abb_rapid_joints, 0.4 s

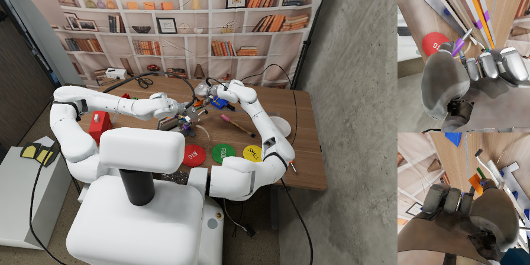R joints -13 -46 -39 -98 -42 33 37, 598 -63 213, 33 -7 -94, -69 -70 -19, 18, tips -61 -152 229, -58 -179 229, -31 -148 132, -10 -150 128, 9 -157 121. L joints -30 47 98 -141 34 27 -56, 422 1 219, 22 45 -87, 75 -65 -15, 12, tips -54 160 214, -57 185 217, -28 156 122, -8 158 118, 12 163 109. Camera -287 -155 1106, 61 7 -79, 11 -99 0
T_ROB_R: MoveAbsJ [-13.5,-45.5,-38.7,-98.4,-42.1,33.3,37.0], vmax, fine, tool0;
T_ROB_R: g_MoveTo 17.8;
T_ROB_R: Set_thumb [-61.1,-152.2,228.7];
T_ROB_R: Set_index [-57.7,-178.6,228.9];
T_ROB_R: Set_middle [-30.9,-147.9,132.3];
T_ROB_R: Set_ring [-9.9,-149.6,128.4];
T_ROB_R: Set_little [9.3,-156.7,120.9];
T_ROB_L: MoveAbsJ [-30.3,47.1,97.8,-141.3,34.3,26.8,-56.4], vmax, fine, tool0;
T_ROB_L: g_MoveTo 12.1;
T_ROB_L: Set_thumb [-54.3,159.8,214.0];
T_ROB_L: Set_index [-56.5,185.2,217.0];
T_ROB_L: Set_middle [-28.3,155.9,121.7];
T_ROB_L: Set_ring [-7.9,158.4,118.0];
T_ROB_L: Set_little [12.2,163.0,108.7];

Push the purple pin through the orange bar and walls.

T_ROB_R: MoveAbsJ [-14.5,-45.2,-38.7,-99.8,-40.9,32.3,37.6], vmax, fine, tool0;
T_ROB_R: g_MoveTo 0.0;
T_ROB_R: Set_thumb [-60.9,-152.3,228.7];
T_ROB_R: Set_index [-57.5,-178.2,228.8];
T_ROB_L: g_MoveTo 0.0;
T_ROB_L: Set_thumb [-54.3,159.7,214.0];
T_ROB_L: Set_index [-56.5,185.1,217.0];
T_ROB_L: Set_middle [-28.4,155.9,121.6];
